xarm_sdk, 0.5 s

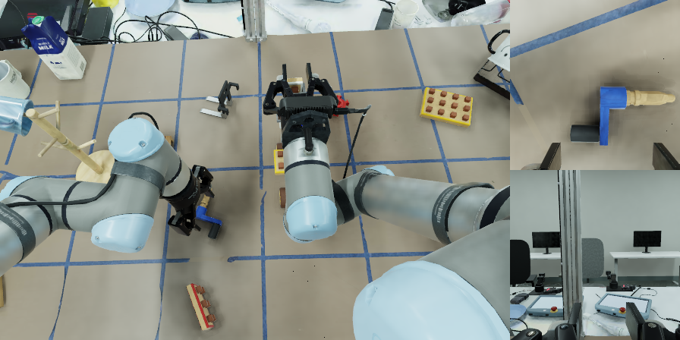R 616 -83 300, 100 1 -1, 1 -100 0, 43. L 409 132 75, -7 -16 -98, 94 -33 -2, 81. Camera 177 -20 802, 42 4 -91, -2 -100 -5
right.set_servo_cartesian([616.4, -83.1, 300.4, -151.9, -89.6, -27.7])
right.set_gripper_position(419)
left.set_servo_cartesian([409.5, 132.4, 75.2, -179.1, 10.1, 71.0])
left.set_gripper_position(788)

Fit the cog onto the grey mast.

right.set_servo_cartesian([616.4, -83.2, 300.5, -146.4, -89.7, -33.2])
right.set_gripper_position(417)
left.set_servo_cartesian([487.0, 103.0, 90.6, -185.7, 10.0, 55.6])
left.set_gripper_position(791)
